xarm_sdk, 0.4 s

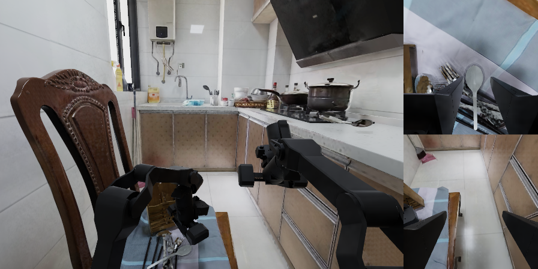R 357 -205 277, 76 0 -65, -2 -100 -2, 86. L 374 42 63, 9 -7 -99, -83 -55 -4, 41. Camera -217 -6 555, 98 0 -21, 0 -100 0
right.set_servo_cartesian([356.6, -204.9, 277.3, -178.5, -49.6, -2.4])
right.set_gripper_position(850)
left.set_servo_cartesian([374.5, 42.2, 62.8, -177.7, -6.1, -56.7])
left.set_gripper_position(405)

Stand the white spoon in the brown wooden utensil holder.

right.set_servo_cartesian([356.6, -204.8, 277.4, -178.5, -49.6, -2.3])
left.set_servo_cartesian([377.1, 41.2, 54.4, -177.7, -6.0, -55.2])
left.set_gripper_position(424)
